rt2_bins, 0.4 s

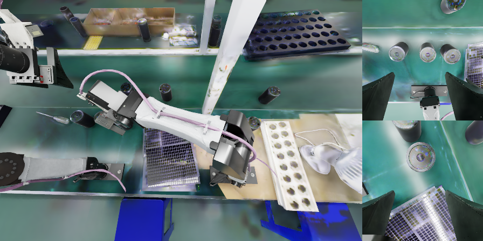R 211 170 152, 27 62 -74, 92 -40 0, 87. L 277 353 297, 45 0 -89, -1 -100 0, 86. Camera 20 -79 618, 37 2 -93, 2 -100 -2

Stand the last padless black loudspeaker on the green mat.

1 128 128 128 128 128 128 0 128 128 128 128 128 128 1
